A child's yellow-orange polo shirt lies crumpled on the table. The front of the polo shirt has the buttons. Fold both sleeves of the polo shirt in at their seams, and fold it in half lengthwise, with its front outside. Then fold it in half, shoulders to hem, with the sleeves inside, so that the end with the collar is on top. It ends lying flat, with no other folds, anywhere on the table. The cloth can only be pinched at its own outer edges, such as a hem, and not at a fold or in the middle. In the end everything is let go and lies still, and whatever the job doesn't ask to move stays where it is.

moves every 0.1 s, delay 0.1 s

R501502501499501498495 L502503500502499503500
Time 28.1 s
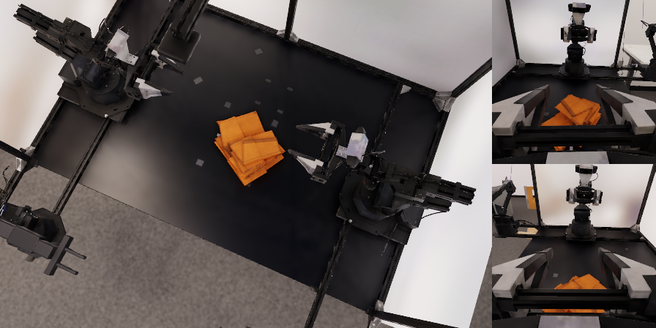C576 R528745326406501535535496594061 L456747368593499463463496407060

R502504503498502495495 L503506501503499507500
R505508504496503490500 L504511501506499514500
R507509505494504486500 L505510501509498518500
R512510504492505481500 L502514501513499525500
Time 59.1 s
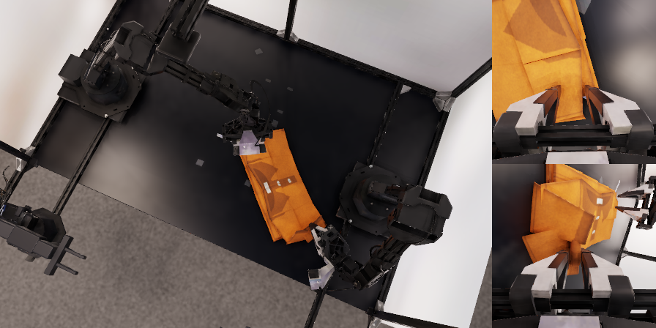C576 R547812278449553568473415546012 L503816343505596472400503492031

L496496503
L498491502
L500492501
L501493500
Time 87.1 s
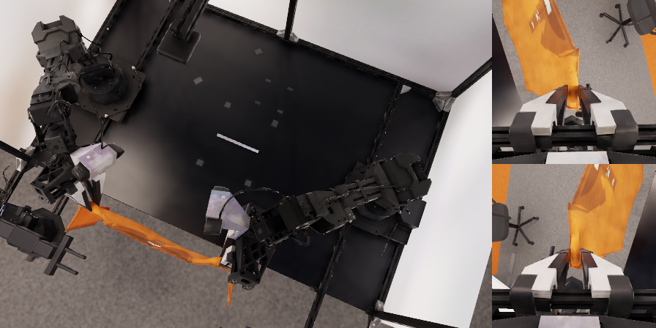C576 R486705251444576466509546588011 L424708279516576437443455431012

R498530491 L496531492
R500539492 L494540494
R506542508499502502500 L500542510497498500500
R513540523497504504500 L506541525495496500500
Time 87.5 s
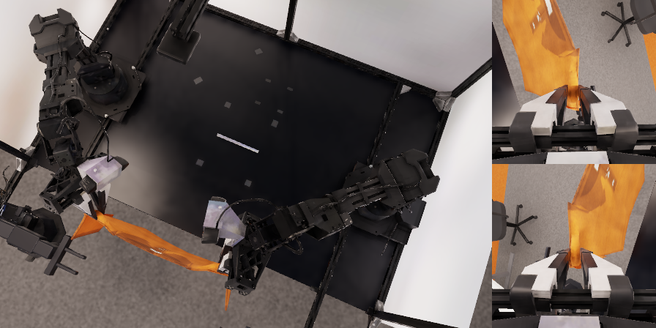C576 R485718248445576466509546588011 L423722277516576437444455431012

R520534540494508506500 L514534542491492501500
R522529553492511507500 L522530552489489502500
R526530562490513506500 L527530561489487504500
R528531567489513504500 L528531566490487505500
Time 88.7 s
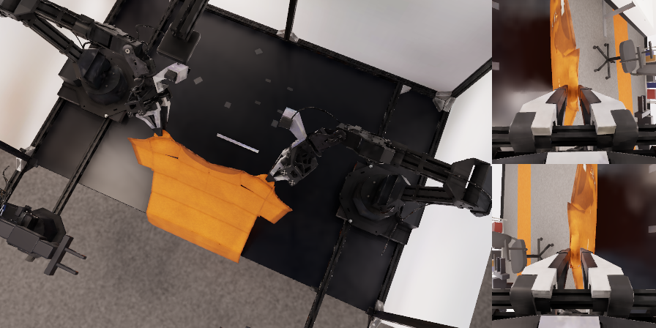C576 R513754309426557463523572566011 L448758339526558423471428437012

R525555554492501500500 L521556555495499506500
R526557554494501499500 L521559555496498505500
R526558552494501499500 L520559555497498505500
R527557551495501499500 L519558554497499505500
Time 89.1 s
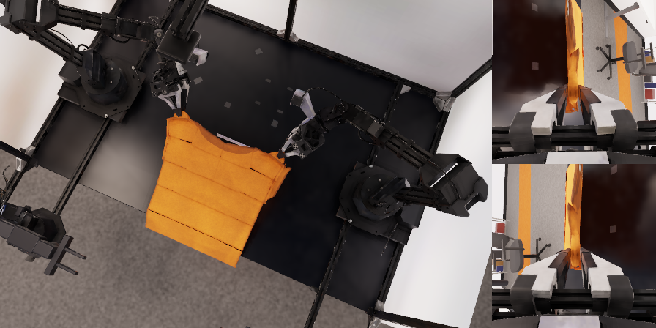C576 R521773330426556462523574564011 L457777359525557422472427438012

R527552551495501499500 L519553554497499505500
R527547551495501500500 L519548554497499504500
R525542553497500500500 L521542554498499502500
R525540553 L521540554
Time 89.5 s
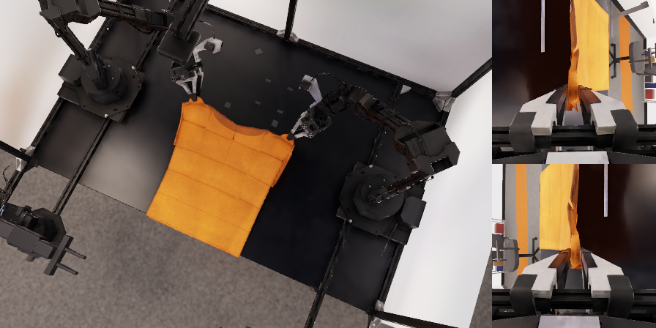C576 R530790349427556461524575562011 L464795379524557421474426438012

R524534549 L520534550
R523528545499501500500 L518529547499499501500
R522521542501501499500 L516522543501499500500
R519516538502501499500 L514517540502499500500
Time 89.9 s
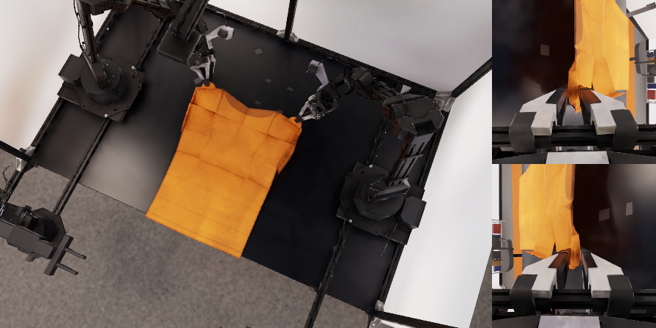C576 R538801366427557462526574562011 L472805396524558422475426437012

R518514535502501499500 L514514537503499500500
R518514534502501499500 L513514536503499499500
R515511527 L510511528
R512508520501500500500 L507508522501499500500
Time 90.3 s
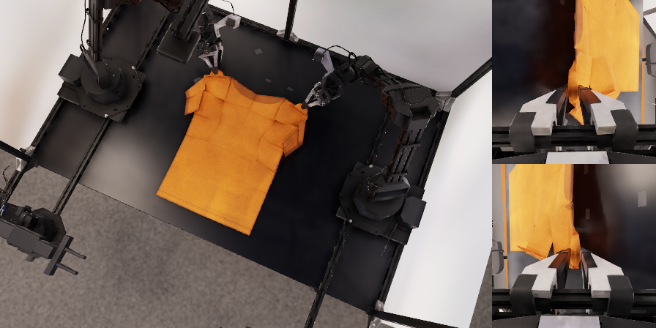C576 R543806378429561465529571564011 L477810408526562426475430433012

R507503509 L503504511
R503501503 L500502504
hold
R502500499
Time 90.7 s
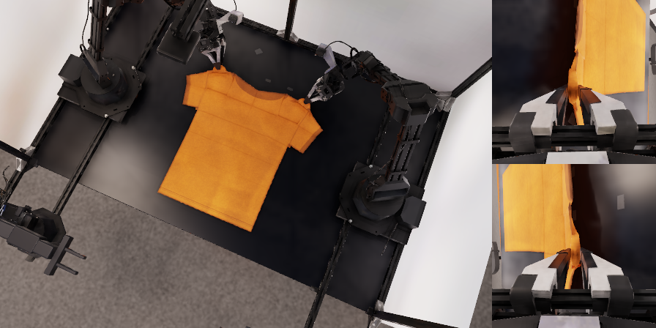C576 R544807381429562466529570565011 L478811411526563427475431432012

R502499498
R502499499
hold
hold
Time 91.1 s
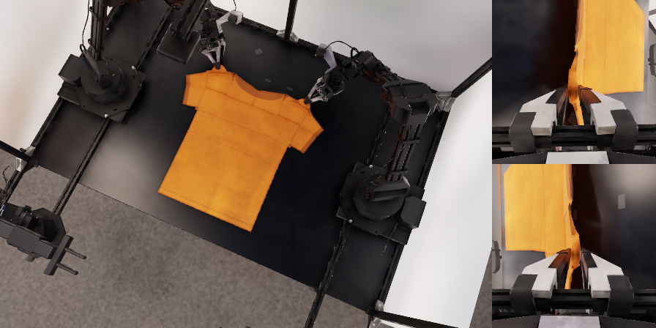C576 R545807380429561465529570565011 L478811411526562426476430433012

hold
hold
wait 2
R504494502501500498540 L499494504502500500540
R507489503502500496540 L498489508504500501540
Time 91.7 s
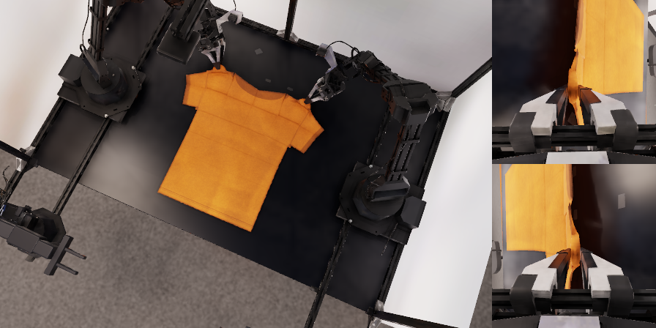C576 R545807380429561465528571565023 L478811411526562426476430433024

R509481500505497493532 L494481508508504501531
R509475498508493492513 L492474506512507500512
R506475488513485490500 L487474497517515497500
R502477479516479488500 L484476490520521495500
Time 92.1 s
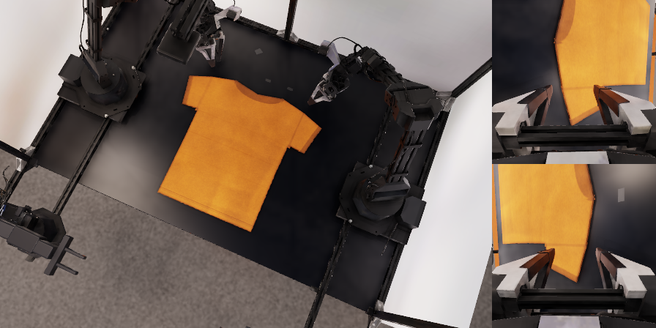C576 R549801380437570465530563572055 L474805414520571432472438427056

R495488466519470487500 L479488476522530494500
R492499456521463487500 L473499468524536493500
R493506454522459488500 L471505467524540492500
R496507457522459489500 L471507471523541491500
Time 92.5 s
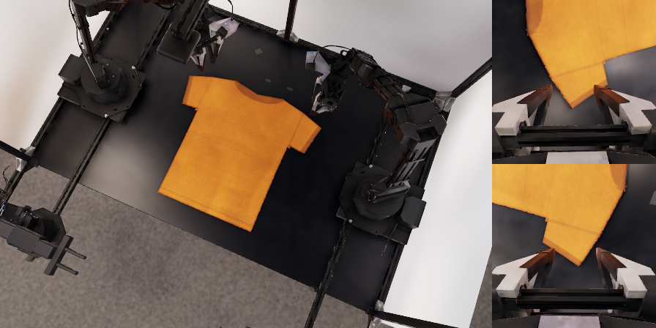C576 R548800365463586464502539592055 L467803405503586449437462432056

R500506462522459490500 L473506477522541490500
R502505466522458491500 L474505481522542489500
R503504470522458493500 L476504484521542489500
R504504472521457494500 L478503486520543489500
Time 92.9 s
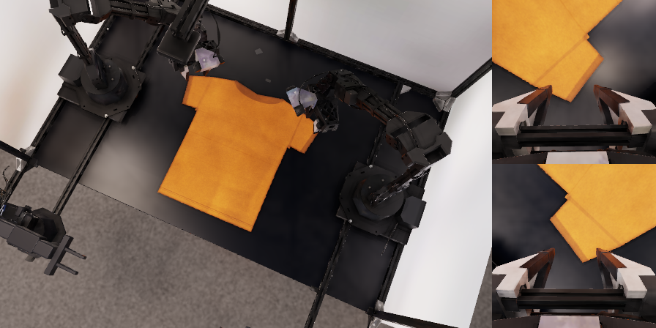C576 R550802352488597477457516589055 L458805398495596474407486467056

R503505478519461494500 L482505490517539490500
R503508481517465495500 L485507492515534491500
R502513487513473496500 L490512494512526493500
R502516490510480497500 L492516495509520495500
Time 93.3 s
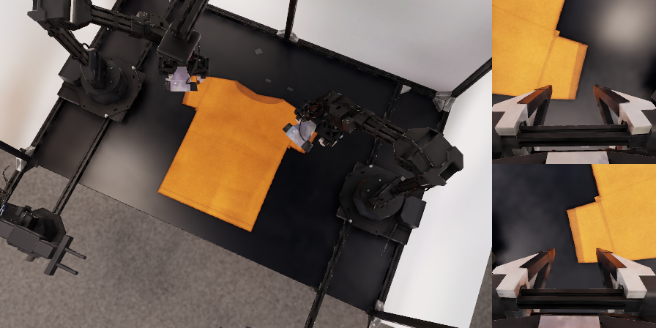C576 R552805346499600495423503564055 L453806394499600493400500508056

R502519494505488498500 L495518497505512498500
R501520496503494499500 L497518499503506499500
R502518497 L497517499502503500500
R502515497 L497514499
